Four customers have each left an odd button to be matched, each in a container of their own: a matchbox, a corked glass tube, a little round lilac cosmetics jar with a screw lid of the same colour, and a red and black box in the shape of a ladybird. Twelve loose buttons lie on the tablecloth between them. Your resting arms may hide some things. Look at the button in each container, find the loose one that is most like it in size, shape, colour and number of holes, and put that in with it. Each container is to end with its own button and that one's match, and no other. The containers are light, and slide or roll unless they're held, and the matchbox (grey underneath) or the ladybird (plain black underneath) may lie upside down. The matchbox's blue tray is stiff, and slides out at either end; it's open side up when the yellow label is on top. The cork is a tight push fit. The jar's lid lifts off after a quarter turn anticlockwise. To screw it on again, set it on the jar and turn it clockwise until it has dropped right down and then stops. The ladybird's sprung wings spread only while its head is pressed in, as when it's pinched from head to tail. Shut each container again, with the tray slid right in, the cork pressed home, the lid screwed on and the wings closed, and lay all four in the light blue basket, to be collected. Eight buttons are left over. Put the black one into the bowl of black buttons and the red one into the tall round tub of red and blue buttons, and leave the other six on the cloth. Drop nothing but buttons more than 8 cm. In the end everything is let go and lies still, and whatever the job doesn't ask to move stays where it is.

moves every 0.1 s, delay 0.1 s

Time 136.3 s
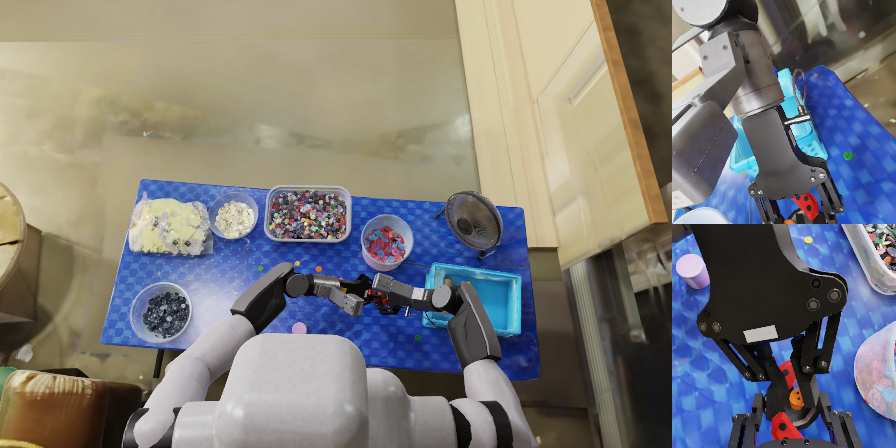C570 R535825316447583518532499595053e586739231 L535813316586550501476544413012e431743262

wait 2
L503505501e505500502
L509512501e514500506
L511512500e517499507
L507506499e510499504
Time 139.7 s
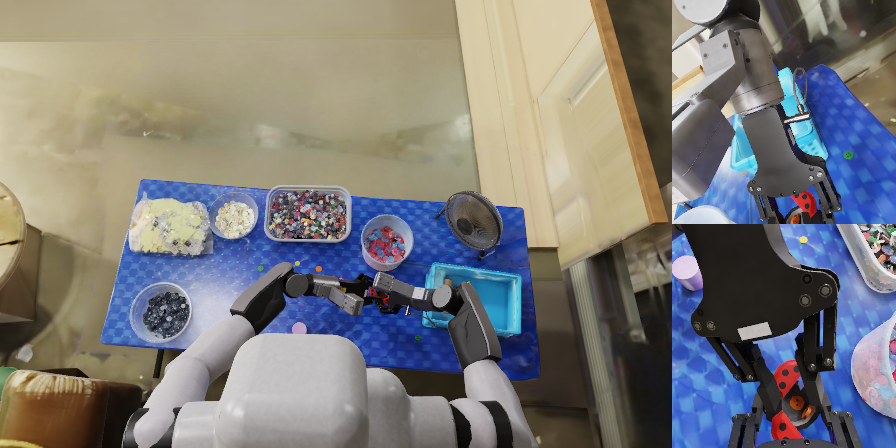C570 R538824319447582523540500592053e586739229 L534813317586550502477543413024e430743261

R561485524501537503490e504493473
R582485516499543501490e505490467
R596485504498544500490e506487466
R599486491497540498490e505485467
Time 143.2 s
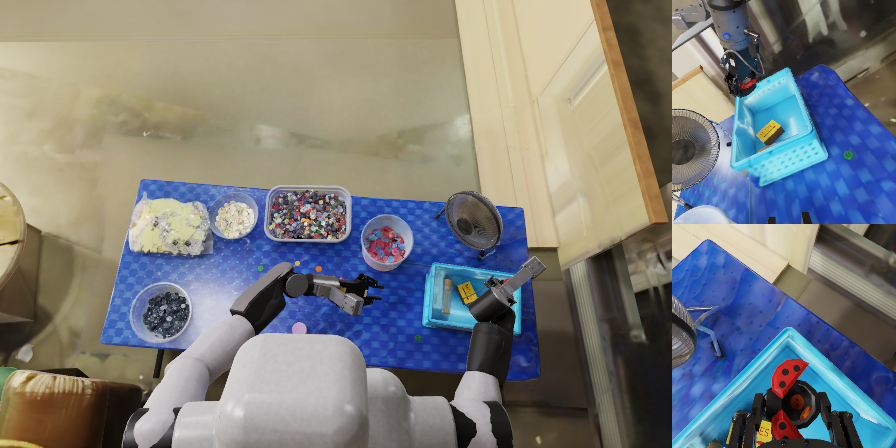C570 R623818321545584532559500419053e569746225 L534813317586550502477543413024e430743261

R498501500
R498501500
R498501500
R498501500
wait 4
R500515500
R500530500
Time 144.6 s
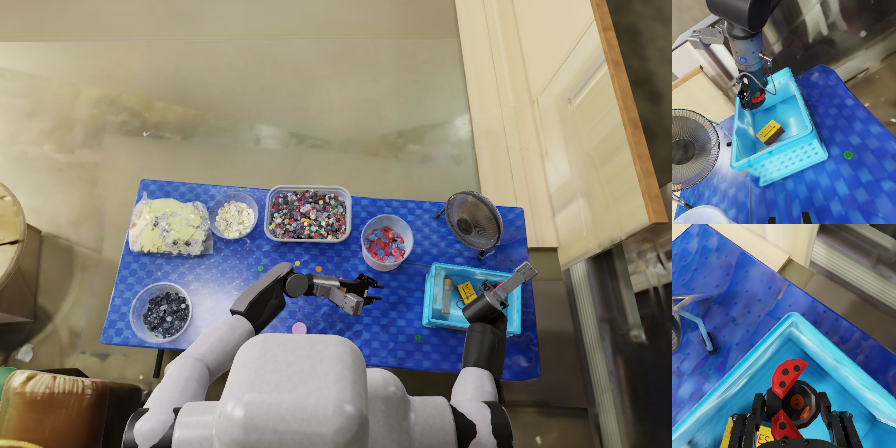C570 R622832321544584532558501419053e569746228 L534813317586550502477543413024e430743261

R502520501
R502517501
R502515500
R502512500
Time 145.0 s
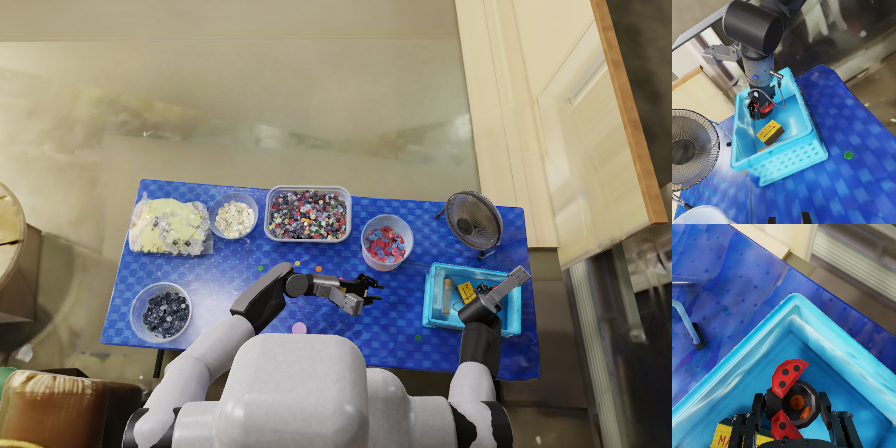C570 R622841321544584532558500419053e569747233 L534813317586550502477543413024e430743261

R502509501
R502507501
R502505501
R502503501
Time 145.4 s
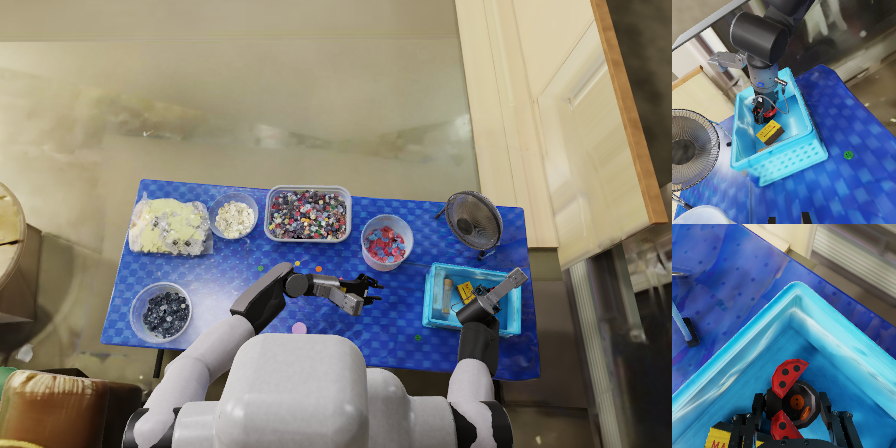C570 R622844321544584532558500419053e569747235 L534813317586550502477543413024e430743261

R502503501
R502504501
R502504501
R501504501
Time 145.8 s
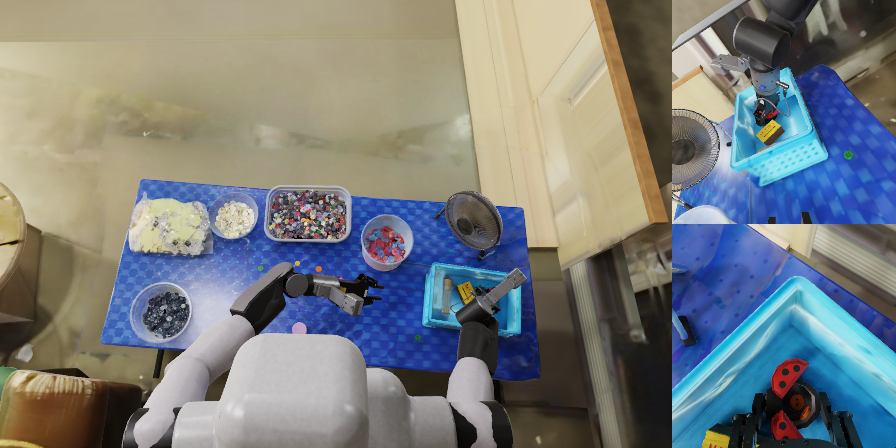C570 R622847321544584532558500419053e569747236 L534813317586550502477543413024e430743261

R502501501
hold
hold
hold
R501500500500499500517
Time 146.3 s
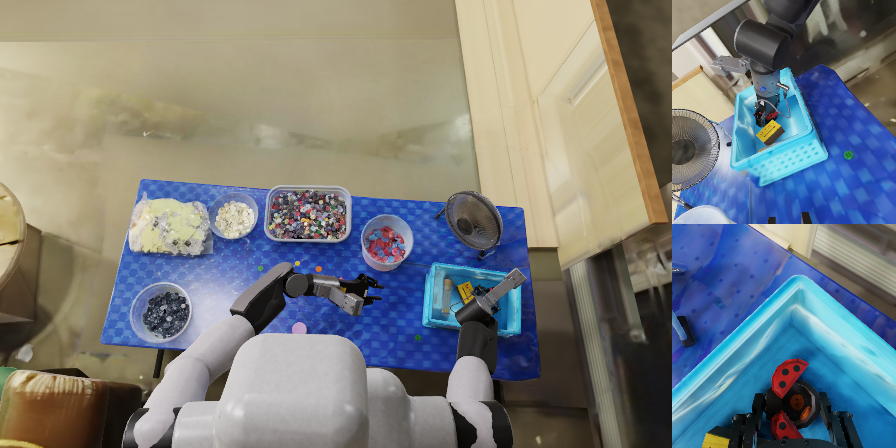C570 R622847321544584532558500419053e569747237 L534813317586550502477543413024e430743261

R501500499500499500517
R501500499500500500514
hold
hold
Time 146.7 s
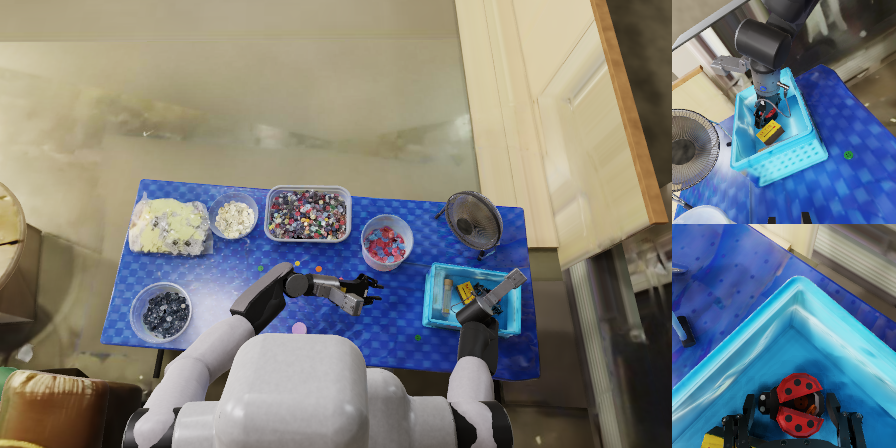C570 R622847321544584532559500419068e569747237 L534813317586550502477543413024e430743261

hold
hold
R500488500
R500475500
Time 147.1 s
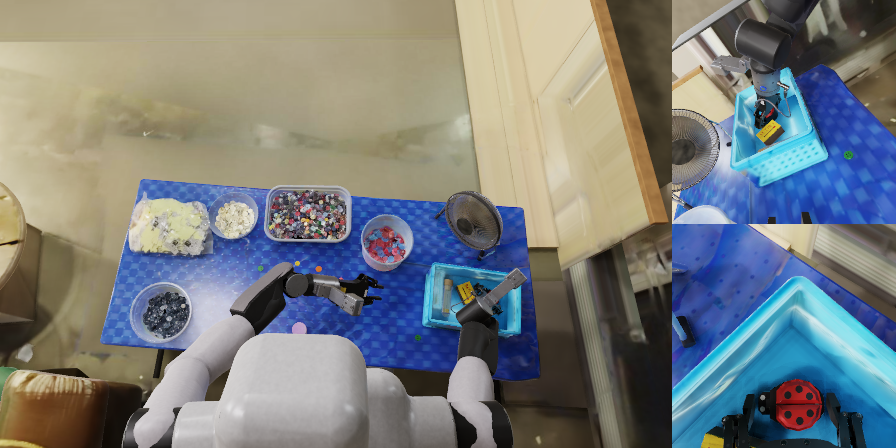C570 R622845321544584532559500419068e569746235 L534813317586550502477543413024e430743261

R500462500
R499455499
R499452500
R500452500
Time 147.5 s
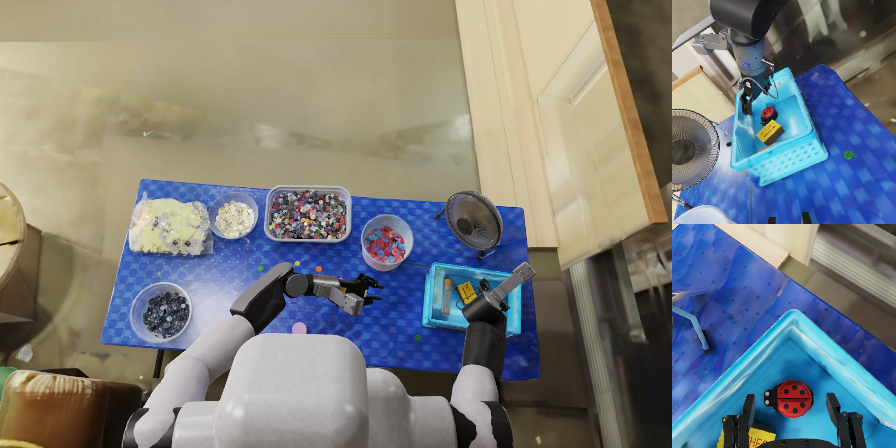C570 R622830321544584532559500419068e569746229 L534813317586550502477543413024e430743261

R482458499
R465464499
R471482499
R489495500
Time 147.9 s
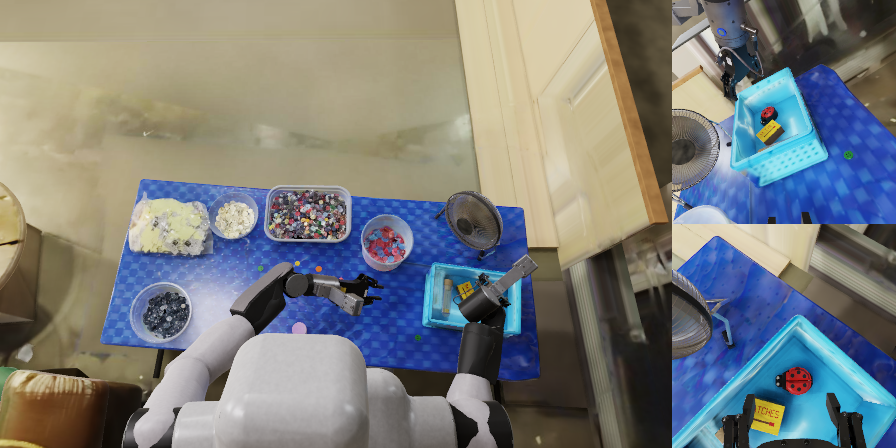C570 R614814321544584533559501419068e564746223 L534813317586550502477543413024e430743261

R499501499
hold
hold
L491506497497498499500e497501495
L467519486489492497500e485504481
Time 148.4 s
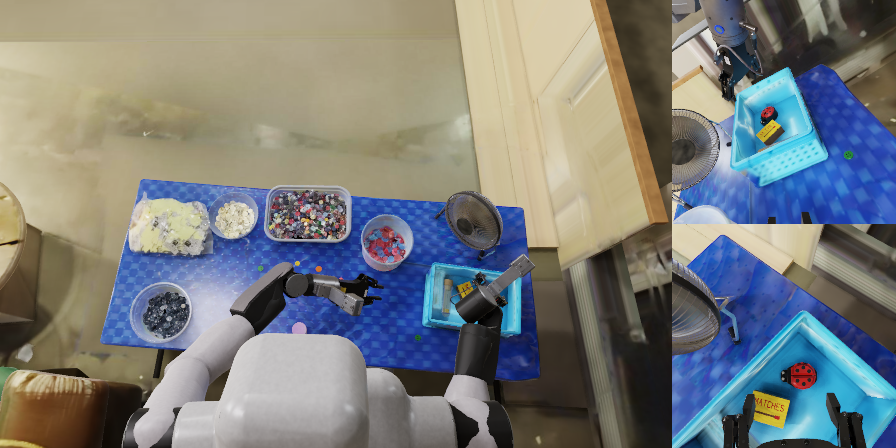C570 R614814321544584533559500419068e564746223 L534813317587550502478543412024e428744258

L433536472481484495500e470504462
L402548459477478495500e458501447
L382549450477474497500e452493440
L373541446480473499500e452485440
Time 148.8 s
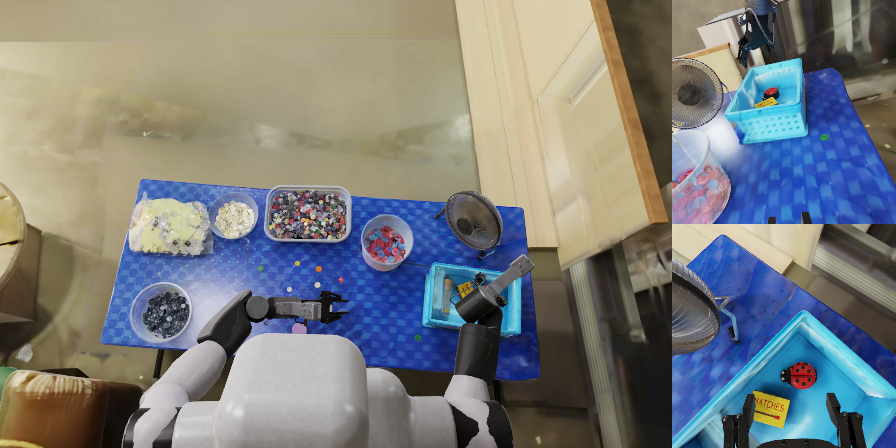C570 R614814321544584532559500419068e563746223 L499828304589544515509515402024e415743243

L379528449485476501500e458479447
L400516459490482502500e467478460
L437507473494489502500e480484476
L474503488497496501500e492493490
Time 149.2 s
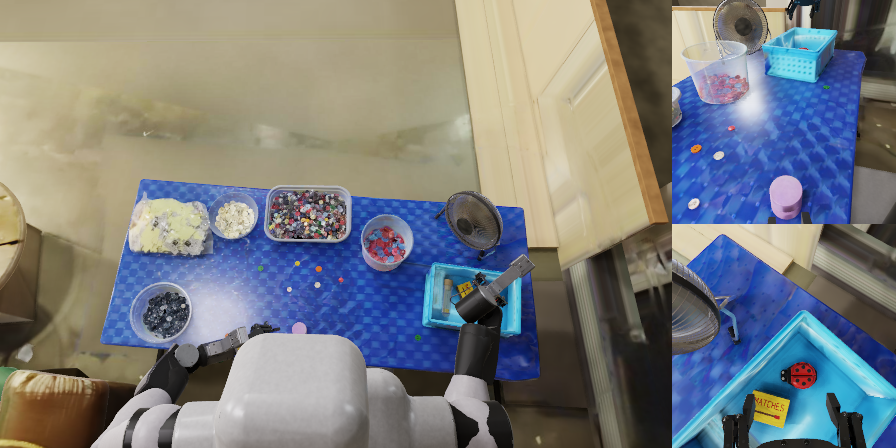C570 R614814321544584532559500419068e563746223 L461835290582548530534501406024e402737227

L496500497
hold
hold
hold
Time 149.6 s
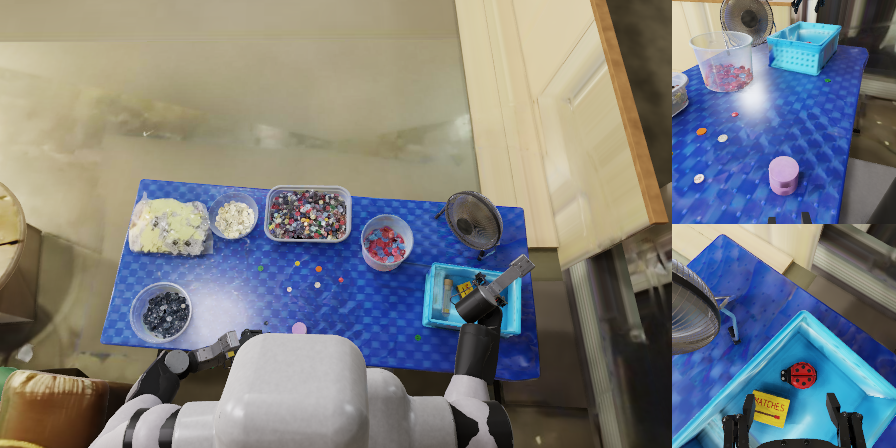C570 R614814321544584532559500419068e563746223 L458836288582549531536499407024e401736226

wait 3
L505503502501500500534
L509507503501500500534
L512509504500500500522
L511509505500500500505
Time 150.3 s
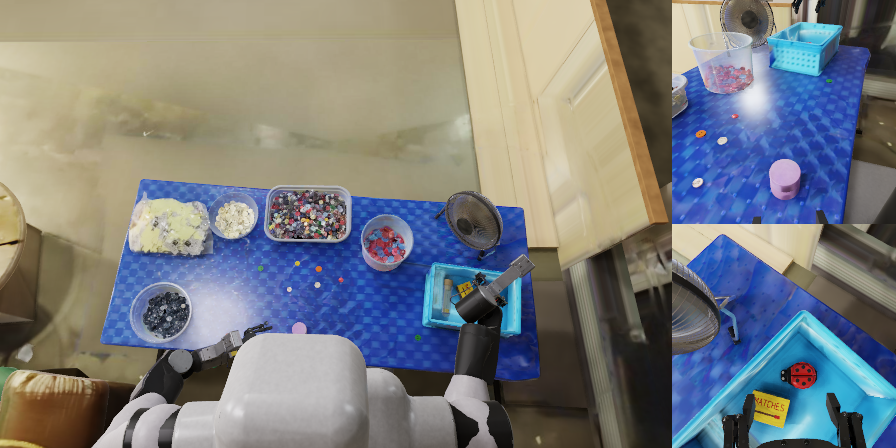C570 R614814321544584532559500419068e563746223 L460838289582549531536500407057e403738227

L511509505
L509507503
L509507503
L510508504
